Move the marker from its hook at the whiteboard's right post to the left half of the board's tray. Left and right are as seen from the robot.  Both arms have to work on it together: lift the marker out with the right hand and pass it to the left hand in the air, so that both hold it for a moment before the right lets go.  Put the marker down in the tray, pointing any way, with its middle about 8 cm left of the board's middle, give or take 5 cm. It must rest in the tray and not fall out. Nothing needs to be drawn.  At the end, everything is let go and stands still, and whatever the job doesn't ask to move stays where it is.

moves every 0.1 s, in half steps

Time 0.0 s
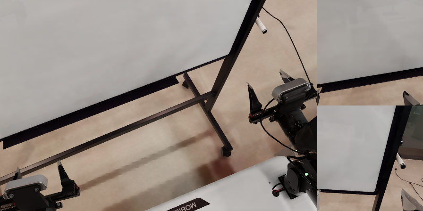C566 R567652336467505594593484534088 L429659283473517595596508526088

R505502513496500500500
R510504524492500499500
R515496543487498501490
R518486555486496503490
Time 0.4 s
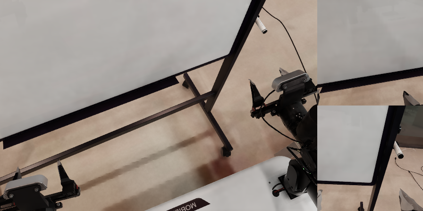C566 R571656342469517594593486533081 L429659283473517595596508526088

R519482564486494503484
R517484568484494502489
R516486561487494501494
R518490560485494500488
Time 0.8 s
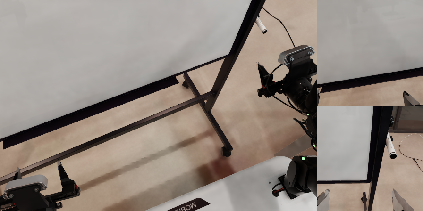C566 R575656354468529590593493536066 L429659283473517595596508526088

R521494565481494499489
R519498562481496499494
R517504553481496499491
R515504543483496499491
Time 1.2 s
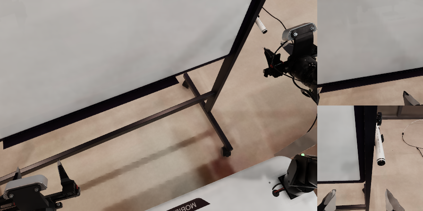C566 R580656366467541585593497537052 L429659283473517595596508526088

R513500536487496499495
R509500530489496500500
R505500519492496499500
R502498516494496500494
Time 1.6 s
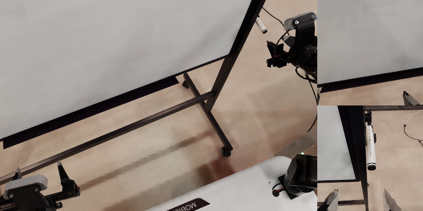C566 R582657371467547582593499538048 L429659283473517595596508526088

R503498514496498500494
R503496514496498500500
R503496514
R503496514496498500500
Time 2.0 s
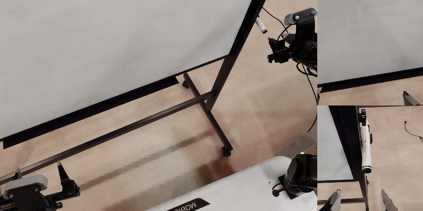C566 R583658374467550580593500537044 L429659283473517595596508526088

R503496514496496500500
R500496511
R498496506
R497494501
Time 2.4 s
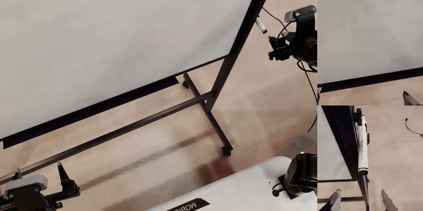C566 R584658375467551579593501538044 L429659283473517595596508526088

R496492500
R496492500
R497492501
R497492501
R495492502
R495492502
R497492501
R497492501
R497492501
R496492500
R495492502
R497492503
R497492501
R497492501
R496494500
R496494500
R497492501
R497494501
R496494500
R496494500
R496492500
R496492500
R497494501
R493498512
R486504522
R481510540
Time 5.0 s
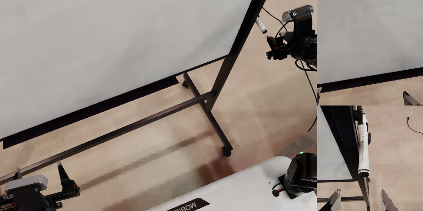C566 R582660377466552578592502539044 L429659283473517595596508526088

R482510549
R487504540
R490502535504500500493
R489502532503498499493
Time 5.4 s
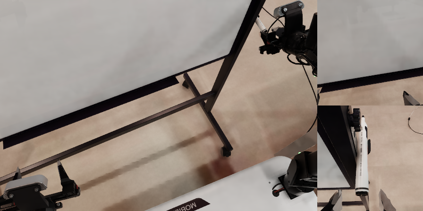C566 R580663384466552578592501539040 L429659283473517595596508526088

R490502528
R493500523
R493498521
R494494515
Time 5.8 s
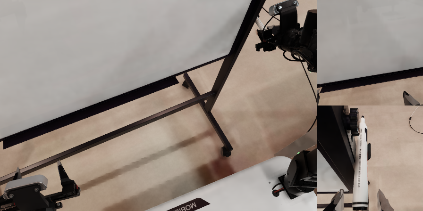C566 R579665387466553577592501540038 L429659283473517595596508526088

R495494513
R494496515
R494498519
R495496517
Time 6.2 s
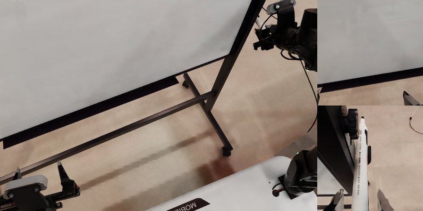C566 R578667389466553578592501540038 L429659283473517595596508526088

R495494511504500502462
R497492507504500502462
R498490506504500502477
R498492506502500501486
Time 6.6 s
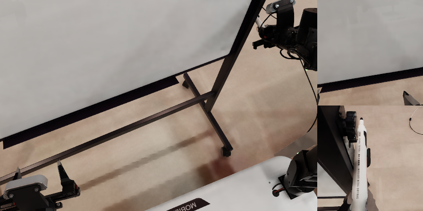C566 R578667390466552578592501540014 L429659283473517595596508526088

R498492504502500501486
R498492504502500501486
R498492504
R498492504
R498492504
R498492504
R498494504
hold
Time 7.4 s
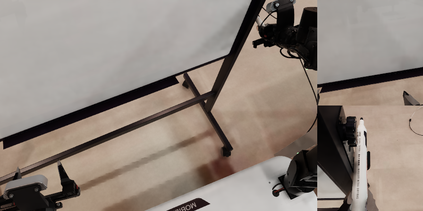C566 R578666391466552578592501540014 L429659283473517595596508526088

hold
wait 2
R502490494 L507500503498500495500
R506478490 L514498508498500488500
R516478468 L522494514498498480500
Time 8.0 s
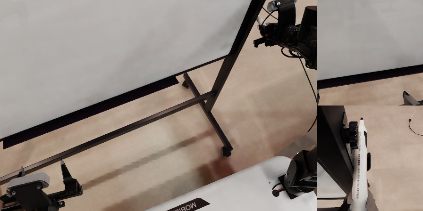C566 R578663389466552579592501539014 L431661284475521594597504525088

R523484449 L527488518498496473500
R530496432 L529482519499496471492
R530502428 L527482518499494471492
R529502432 L525484517501494472500
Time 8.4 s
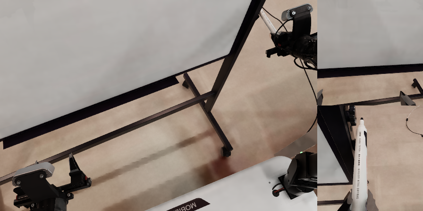C566 R585661378467551579592501538014 L438660287479529593596489525081

R519502430 L527484518501494472500
R512500425500492500490 L528484520500496470500
R507502427500490500490 L526484520499496471500
R475504440498486499490 L528484520499496471493
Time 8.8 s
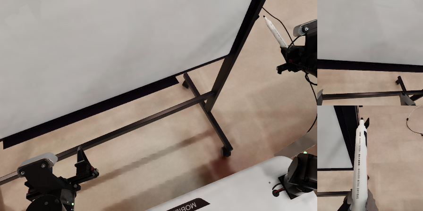C566 R587660365465551579592501540014 L444659291484536592593473527079

R443504450497482501490 L529486519499496471493
R428504455497478501490 L529486519499496471500
R454506470497486501490 L517488511501496481500
R454508476497488501490 L519490512500496480500
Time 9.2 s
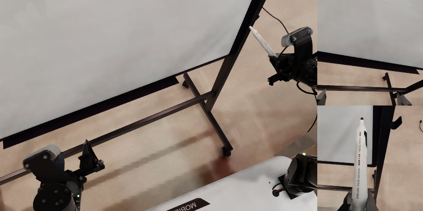C566 R577660358457551575587500550014 L449658293489540591587461529074

R439508475497486501490 L524490516498496478500
R427506472497482501490 L529488519498498473500
R454506481498490499490 L519490512500498480500
R454506481498490499490 L521488513500498480492
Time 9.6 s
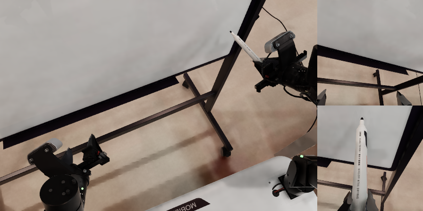C566 R566660354450551570581500558014 L453658296493544590581450531072

R441506475498488499490 L528490516497498477492
R430506471497484501490 L532490518496498472500
R454506481497490501490 L522492514498498480500
R454504481500490500490 L523492512498500480500
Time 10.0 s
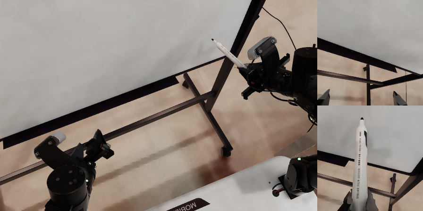C566 R554660350443551564575501566014 L458657299498547588573441533067

R444502474500488500490 L528492516497500477500
R433502468500484500490 L534490518496500472500
R456504480500490500490 L523492512498500480500
R455504479500490500490 L523490512500498480493
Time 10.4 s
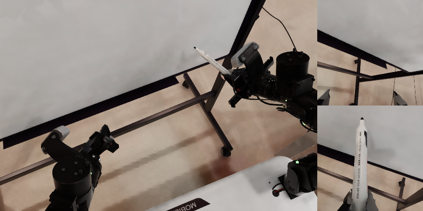C566 R543660345437551559569501573014 L463657301505549587565432535065

R444504472500488500490 L528488516498498478493
R435504464500484500490 L533486520498498473500
R457502478500492500490 L524486516500500478500
R457502478502492501490 L526488515500500478500
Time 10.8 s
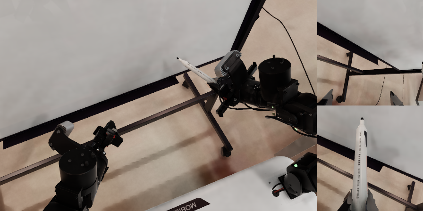C566 R533661339433552552562501579014 L468656304510551586555426538060

R447500471502488501490 L529488519499500476500
R436498462502484501490 L533486520498498473500
R456498475502490501490 L524486514500498478500
R455496477501490503490 L524486514500500478493
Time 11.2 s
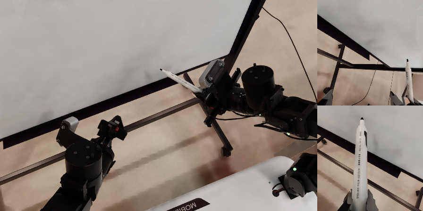C566 R523662332428552546554500584014 L473655306516551584544420540059

R447498471502488501490 L529486519497500475493
R435498460501484503490 L535484521498500473500
R456496475501492503490 L526486515500500480500
R460496477502492501490 L523486512500500480500
